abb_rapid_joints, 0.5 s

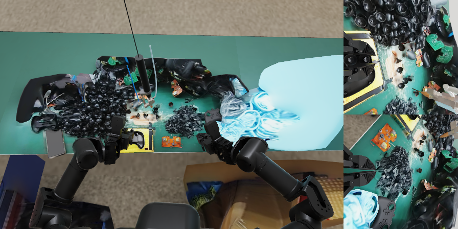R joints -53 -59 57 -115 -84 48 -19, 515 -145 38, 57 41 -71, 58 -81 0, 1. L joints -29 41 -20 -114 91 66 53, 532 195 40, 67 -15 -72, -22 -98 0, 17. Camera 36 -5 1150, 47 0 -88, 1 -100 1
T_ROB_R: MoveAbsJ [-52.8,-58.7,57.2,-114.9,-83.7,48.2,-18.8], vmax, fine, tool0;
T_ROB_R: g_MoveTo 1.2;
T_ROB_L: MoveAbsJ [-29.1,40.7,-19.8,-113.6,90.7,66.4,52.6], vmax, fine, tool0;
T_ROB_L: g_MoveTo 16.9;

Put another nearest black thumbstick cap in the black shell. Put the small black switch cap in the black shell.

T_ROB_R: g_MoveTo 0.0;
T_ROB_L: MoveAbsJ [-28.5,41.0,-19.8,-113.7,89.7,65.9,51.7], vmax, fine, tool0;
T_ROB_L: g_MoveTo 27.1;
